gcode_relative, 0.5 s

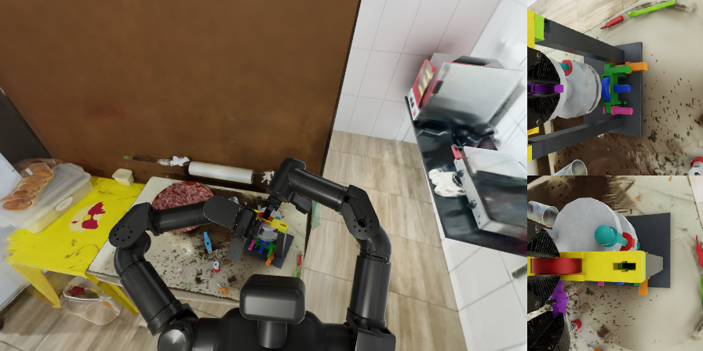R 482 21 317, 8 25 -96, -93 38 2, 18. L 417 56 295, 41 -17 -90, 38 92 -1, 9. Camera -121 26 1207, 68 1 -73, 4 -100 2

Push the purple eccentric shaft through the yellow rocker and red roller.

T1 G91 G1 X0.0 Y0.0 Z0.0 A0.0 B0.0 C0.0 S0.0
T2 G91 G1 X2.7 Y-1.0 Z-0.4 A0.0 B0.0 C0.0 S0.0
